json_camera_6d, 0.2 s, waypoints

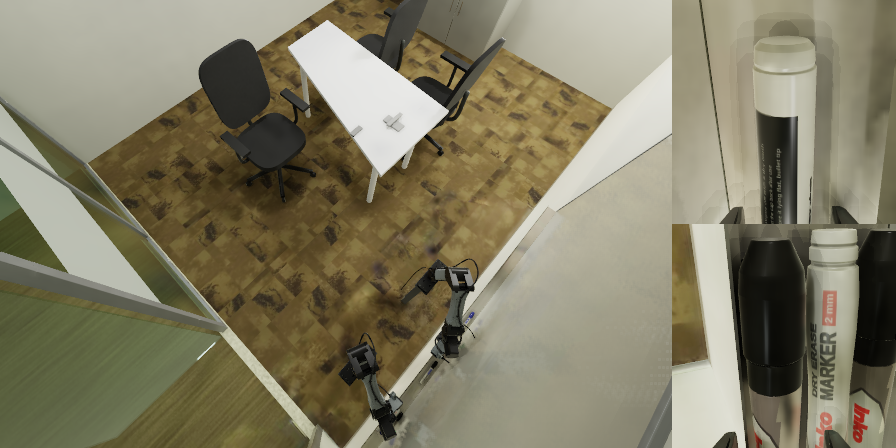R 237 901 1469, 29 58 76, 67 45 -60, 29. L 568 622 1600, 25 61 75, -65 -47 60, 28. Camera 1735, 0 -40 -92
{"right": {"position": [0.237, 0.901, 1.469], "rotation": [0.687, -0.681, 0.254, 0.666, 0.449, -0.596], "gripper": 0.029}, "left": {"position": [0.568, 0.622, 1.600], "rotation": [-0.715, 0.639, -0.284, -0.654, -0.467, 0.596], "gripper": 0.028}}

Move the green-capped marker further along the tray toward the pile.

{"right": {"position": [0.237, 0.902, 1.466], "rotation": [0.685, -0.681, 0.260, 0.666, 0.439, -0.603], "gripper": 0.020}, "left": {"position": [0.568, 0.618, 1.596], "rotation": [-0.715, 0.639, -0.283, -0.653, -0.465, 0.598], "gripper": 0.024}}
